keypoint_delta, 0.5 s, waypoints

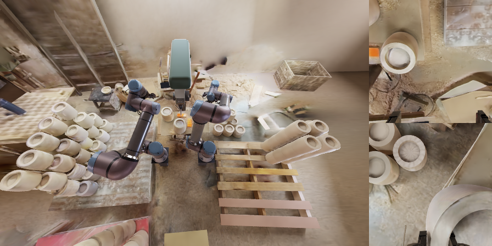R 286 1068 876, 0 100 1, -86 0 -51, 27. L -314 784 719, -3 88 48, -100 -2 -2, 88. Camera 1534, 0 86 51, 100 0 0

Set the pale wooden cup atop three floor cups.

R708484437478499486524499514
